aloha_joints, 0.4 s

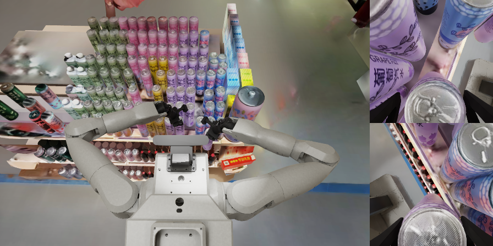R joints -78 -70 96 128 -75 -52 -1, 448 -147 231, 23 40 -89, 86 -50 0, 61. L joints 81 48 -98 -108 67 48 13, 546 40 220, 17 -46 -87, -94 -34 0, 71. Camera -120 -24 1324, 50 2 -86, 2 -100 -2
[1.416, 0.837, -1.713, -1.888, 1.164, 0.840, 0.233, 0.79, -1.353, -1.217, 1.680, 2.227, -1.316, -0.900, -0.010, 0.68]

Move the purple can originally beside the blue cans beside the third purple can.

[1.411, 0.837, -1.717, -1.885, 1.163, 0.844, 0.240, 0.80, -1.353, -1.217, 1.680, 2.227, -1.316, -0.900, -0.010, 0.22]
